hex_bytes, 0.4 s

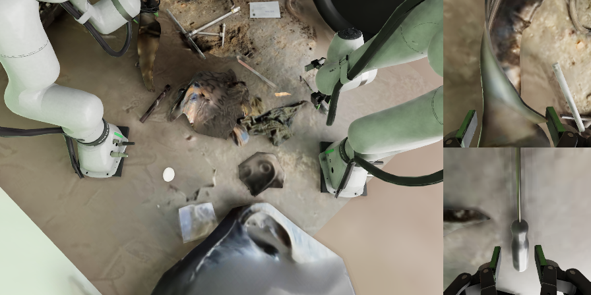R 429 1012 474, 10 97 -22, 88 2 48, 49. L -315 986 869, 19 94 30, 96 -25 15, 90. Camera 1041, 1 96 27, 100 -1 0

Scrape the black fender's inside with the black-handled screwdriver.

7F57FB8438008008007367FE7FC859800800800000
